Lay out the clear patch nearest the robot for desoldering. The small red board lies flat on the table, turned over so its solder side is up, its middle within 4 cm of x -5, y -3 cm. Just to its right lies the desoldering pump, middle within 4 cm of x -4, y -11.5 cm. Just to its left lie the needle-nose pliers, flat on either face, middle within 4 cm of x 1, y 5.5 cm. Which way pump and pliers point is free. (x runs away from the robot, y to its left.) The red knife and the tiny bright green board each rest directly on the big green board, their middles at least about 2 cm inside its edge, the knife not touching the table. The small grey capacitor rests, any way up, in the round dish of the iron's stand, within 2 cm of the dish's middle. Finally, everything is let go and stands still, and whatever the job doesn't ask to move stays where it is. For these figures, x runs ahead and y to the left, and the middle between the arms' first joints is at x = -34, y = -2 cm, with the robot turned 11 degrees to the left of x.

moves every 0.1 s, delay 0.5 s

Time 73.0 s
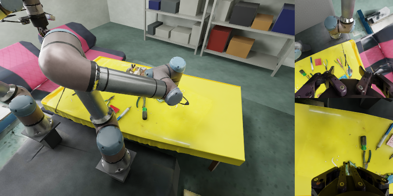C544 R527669430493594533402488514010 L354606470500600500427500568087

R481478512506493500490
R490488506503496500492
R495493503
R498496502
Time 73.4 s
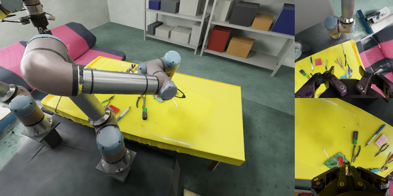C544 R514656438486588545401487494010 L354606470500600500427500568087

R500500500
R500500500
hold
hold
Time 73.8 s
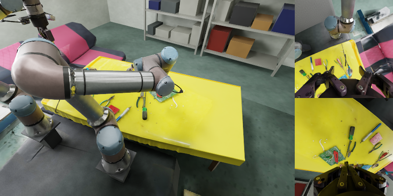C544 R509651441483586548402487488000 L354606470500600500427500568087

hold
R498506501499497499536
R497511502498494498536
R496517502497490496536
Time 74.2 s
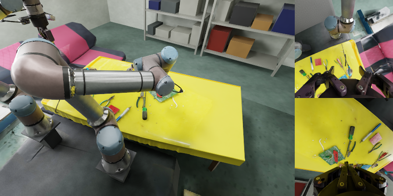C544 R509651441482586548402487487000 L354606470500600500427500568087

R494521503496488495536
R495518502497490496529
R495519502497489496514
R495520502497489496500
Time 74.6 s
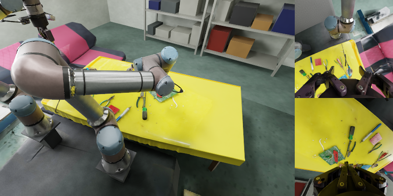C544 R509651441482586548402488486000 L354606470500600500427500568087

R495522502496487495500
R494523503496486495500
R494524503496486495500
R494524503496485494500
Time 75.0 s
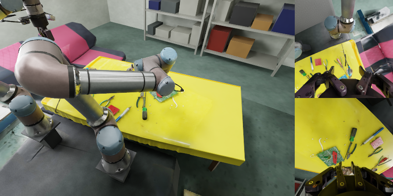C544 R508656441481588544403491478036 L354606470500600500427500568087

R495524503496485494500
R495523502496485494500
R495523502496485494500
R495524502496485495500
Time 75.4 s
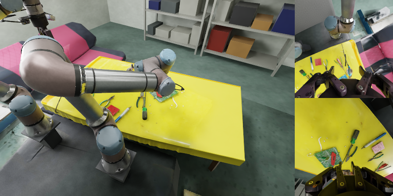C544 R507662442480590539406494466036 L354606470500600500427500568087

R495524502496485494500
R495523502496486495500
R496523502496485495500
R496523502495485494500
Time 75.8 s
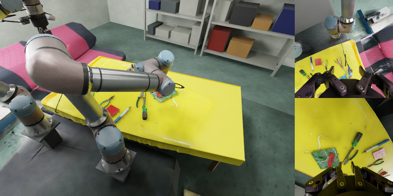C544 R506667442480592534410497457036 L354606470500600500427500568087

R496524502495484494500
R496521502496486494500
R496521502496485494500
R496522502496485494500
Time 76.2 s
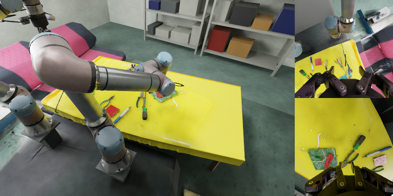C544 R505673443481594528417500445036 L354606470500600500427500568087

R496523502495484494500
R497520501496486495500
R497520501496485495500
R497521501496485494500
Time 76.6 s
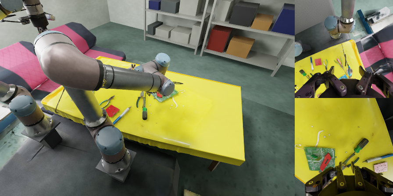C544 R504678443483596523424502435036 L354606470500600500427500568087

R497522501495484494500
R497519501496486495500
R498519501496486495500
R498518501496486495500
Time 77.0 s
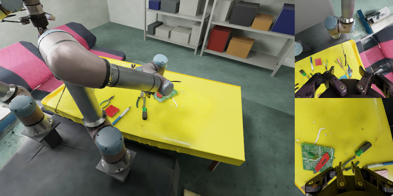C544 R503683443484597517433503426036 L354606470500600500427500568087

R498518501496486495500
R498518501496487495500
R498514500497490496500
R499513500497490496500
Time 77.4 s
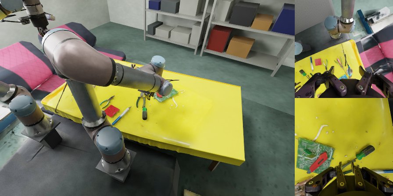C544 R503687444487598513441503419036 L354606470500600500427500568087

R499512500498491496500
R499512500498490496500
R499511500498491496500
R499511500497491497500
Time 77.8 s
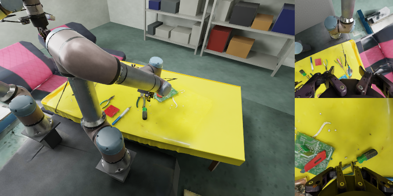C544 R503691444490599509451502413036 L354606470500600500427500568087

R499510500497492497500
R499509500498493497500
R499508501498493498500
R500507501498494498500
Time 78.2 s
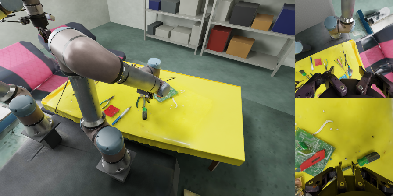C544 R503694444492600506457502410036 L354606470500600500427500568087

R499507500498494498500
R500506500498495498500
R500505501499495498500
R500505501499495498500
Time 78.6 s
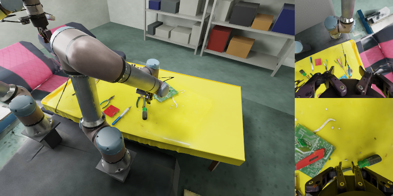C544 R502697444495600504463502407036 L354606470500600500427500568087

R499505500499496498500
R499505500499496498500
R499505500499496499500
R499505500499496499500
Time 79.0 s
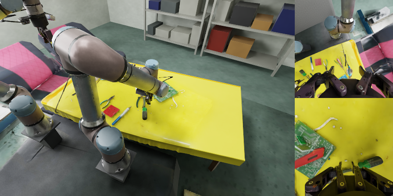C544 R502698444496600502468501405036 L354606470500600500427500568087

R500505500499496499500
R500504500499496499500
R500504500499496498500
R499504500499496498500
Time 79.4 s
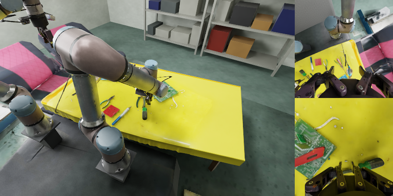C544 R502699444498600501471501404036 L354606470500600500427500568087

R499504500499497499500
R499503500
R499502500
hold
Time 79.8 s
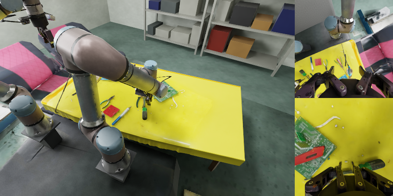C544 R502700444498600501474500403036 L354606470500600500427500568087

hold
hold
hold
hold
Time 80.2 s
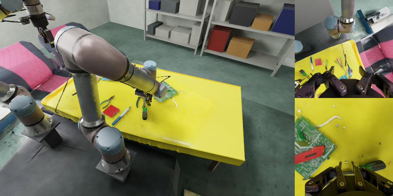C544 R502701444499600500476500403036 L354606470500600500427500568087

hold
R501504500500501500500
R502507500500503499500
R502510500
R501513500
R500512500
R500510500
R500507500
R500504500
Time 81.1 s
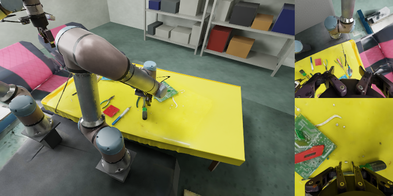C544 R503702444499600500475500403036 L354606470500600500427500568087

R500502499500500500464
R500501499500500500464
R500501499500500500464
hold
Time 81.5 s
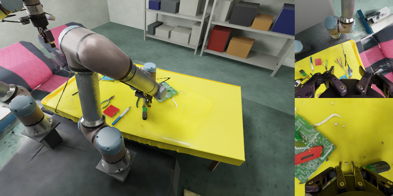C544 R503705444500600500474500403036 L354606470500600500427500568087

R500501500500500500471
R500501500500500500486
R500500500500500500490
R500500500500500501490
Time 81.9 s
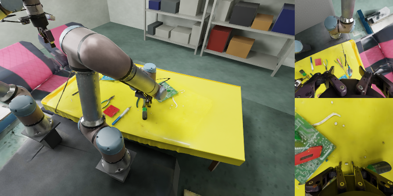C544 R503705444500600500474500403021 L354606470500600500427500568087

R500500500500500501490
hold
hold
hold
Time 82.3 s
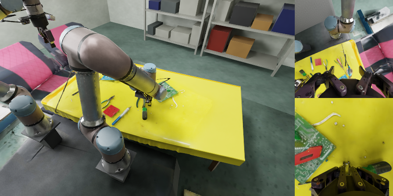C544 R503705444500600500475500403010 L354606470500600500427500568087

hold
R500487499
R500474499
R485459509504505505490
R470446520508510509490
R456439529511515514490
R445435535514518518490
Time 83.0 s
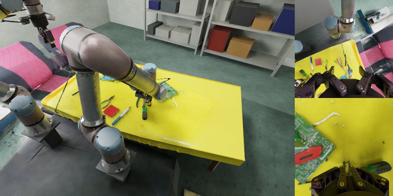C544 R502705444499600499475499403010 L354606470500600500427500568087

R455448528511515515490
R468463520508511510490
R481478512505506506490
R491488506502503503490
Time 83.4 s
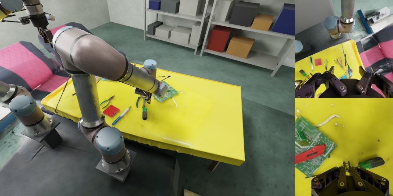C544 R497694447492600505468502405010 L354606470500600500427500568087

R495494503
R498497502
R499498501
R499498501
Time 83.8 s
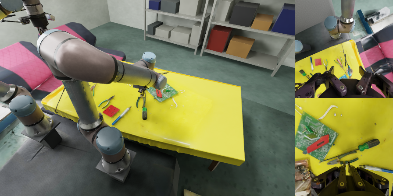C544 R488684452483598513458505409010 L354606470500600500427500568087

hold
hold
R499499503501501499490
R497500509502502499490
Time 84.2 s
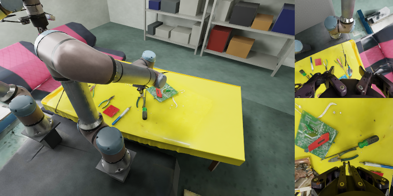C544 R487683453482597514457505410010 L354606470500600500427500568087

R494501520503503498490
R490503532504505498490
R484506545506508498490
R477506558508510499490
R467508568510512500490
R457509577512513501490
R445510584513514503490
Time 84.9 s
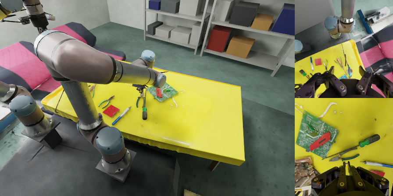C544 R486683456483597516456507411010 L354606470500600500427500568087

R433511588515515505490
R420511589516516507490
R407512586517516510490
R396512582517515513490
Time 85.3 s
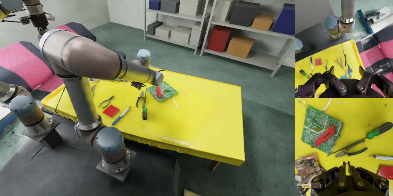C544 R481685470486596524448513415010 L354606470500600500427500568087

R416509560513511511490
R409510554512510513490
R402510547512510515490
R390511543512510518490
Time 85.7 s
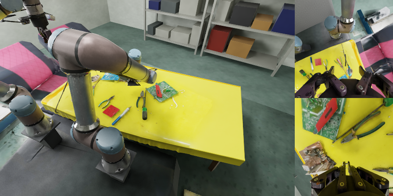C544 R465687491486592537437521425010 L354606470500600500427500568087

R380511538512509520490
R376511529511508522490
R378511520510507522490
R385511511508505522490
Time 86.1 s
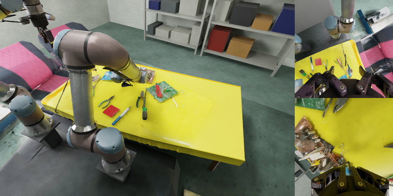C544 R439690508480584550427521435010 L354606470500600500427500568087

R396510504506504521490
R411509499505503518490
R428507496503502515490
R447505495502501511490
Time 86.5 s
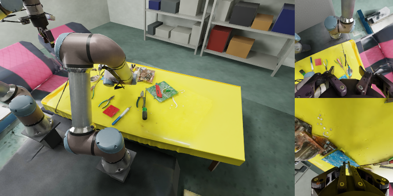C544 R411693516471575560419514443010 L354606470500600500427500568087

R466503496501501507490
R480502497501500504490
R490501499
R495501499
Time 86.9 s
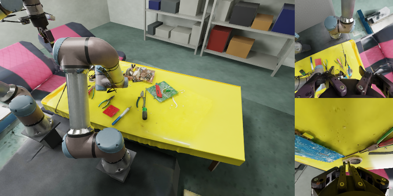C544 R390695516462567563416504445010 L354606470500600500427500568087

R497501500
hold
hold
hold
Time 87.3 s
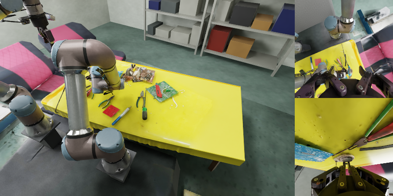C544 R383695515459565564416500446010 L354606470500600500427500568087

hold
R498502502
R496504505
R495507507
R495508509
R494509509
R494510510
R494510510
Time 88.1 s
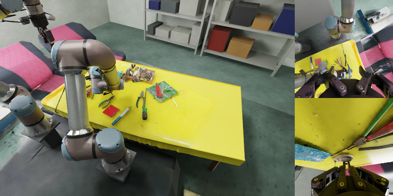C544 R382696516458564564416500445010 L354606470500600500427500568087

R494510510
R496508508500500500514
R497506505500500500514
R499504503500500500514
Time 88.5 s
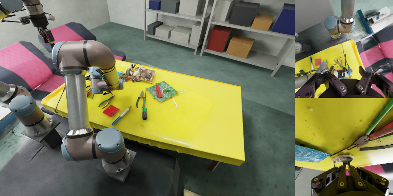C544 R380698518458564564416500445010 L354606470500600500427500568087

R500502501500500500514
R500501501500500500514
hold
R510485485
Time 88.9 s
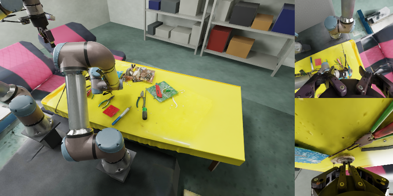C544 R379700520458564564416500445010 L354606470500600500427500568087

R519470470
R528456456
R535446448
R538442443
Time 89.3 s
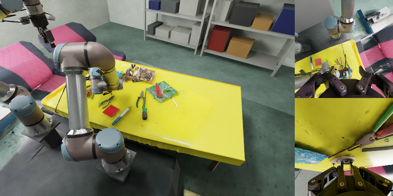C544 R379701520458564564416500445024 L354606470500600500427500568087

R530455455
R530454454
R521468467
R515477477
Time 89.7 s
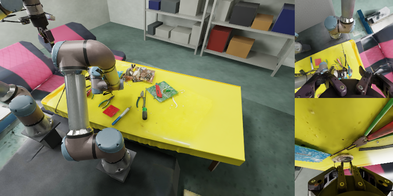C544 R384692512458564564416500445024 L354606470500600500427500568087

R509487486
R505493492
R503496496
R502498498
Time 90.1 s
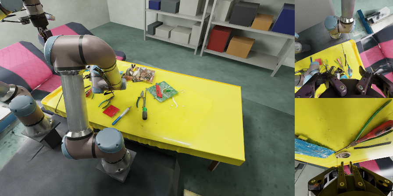C544 R391681501458564564416500445024 L354606470500600500427500568087

R502498499
R502499499
R502499499
R502499499
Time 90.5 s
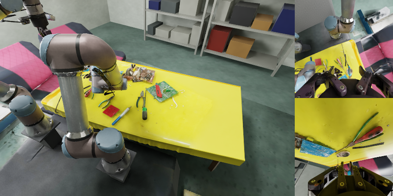C544 R392679499458564564416500445024 L354606470500600500427500568087

R502499499
hold
hold
hold
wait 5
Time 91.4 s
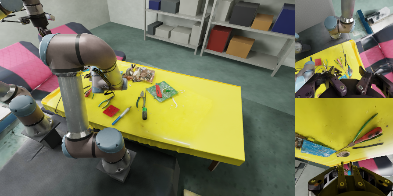C544 R393679498458564564416500445024 L354606470500600500427500568087

hold
hold
hold
hold
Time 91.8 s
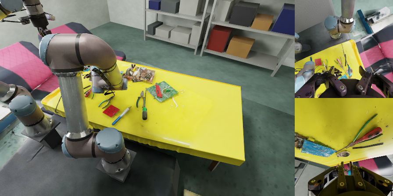C544 R393678498458564564416500445024 L354606470500600500427500568087

hold
hold
hold
hold
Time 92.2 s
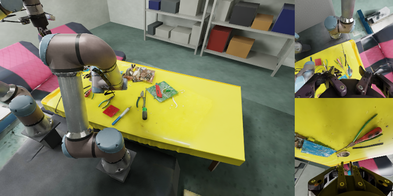C544 R393678498458564564416500445024 L354606470500600500427500568087

hold
hold
hold
hold
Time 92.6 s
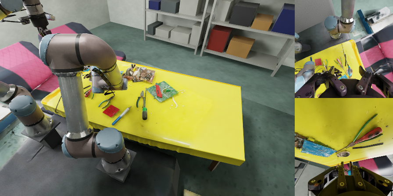C544 R393678498458564564416500445024 L354606470500600500427500568087

done
